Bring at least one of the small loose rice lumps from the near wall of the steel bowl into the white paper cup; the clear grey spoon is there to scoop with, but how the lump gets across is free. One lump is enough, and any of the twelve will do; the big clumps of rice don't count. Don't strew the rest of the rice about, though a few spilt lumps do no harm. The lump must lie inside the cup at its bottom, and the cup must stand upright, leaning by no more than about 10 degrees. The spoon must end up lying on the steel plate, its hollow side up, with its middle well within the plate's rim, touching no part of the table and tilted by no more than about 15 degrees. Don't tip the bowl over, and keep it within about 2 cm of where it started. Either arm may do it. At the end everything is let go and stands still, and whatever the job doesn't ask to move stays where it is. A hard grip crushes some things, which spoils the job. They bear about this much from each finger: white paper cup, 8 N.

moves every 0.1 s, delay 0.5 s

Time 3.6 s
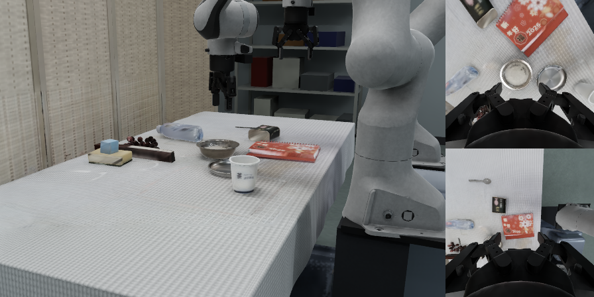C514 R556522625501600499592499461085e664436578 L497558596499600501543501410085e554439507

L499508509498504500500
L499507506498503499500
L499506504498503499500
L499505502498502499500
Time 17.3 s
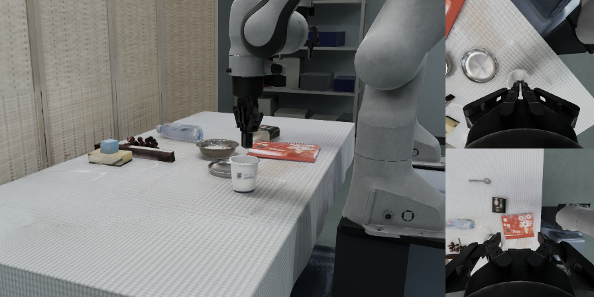C514 R556522625501600499592499461085e664436578 L514565520500600499538499408005e592429473

L500500502
hold
hold
hold
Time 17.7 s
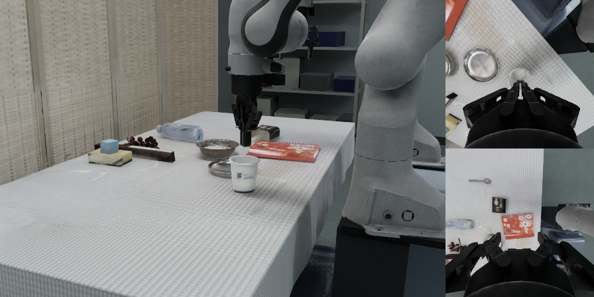C514 R556522625501600499592499461085e664436578 L513564520500600500538500407005e592429473

hold
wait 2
L499507499
L499512498
L499523498
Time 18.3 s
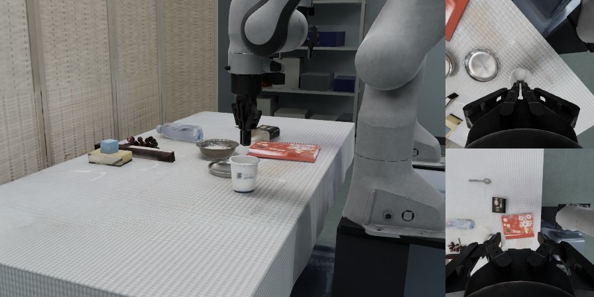C514 R556522625501600499592499461085e664436578 L513563521500600500538500407005e592429473

L498530498
L498532498
L500532498
L501528498
L501523498
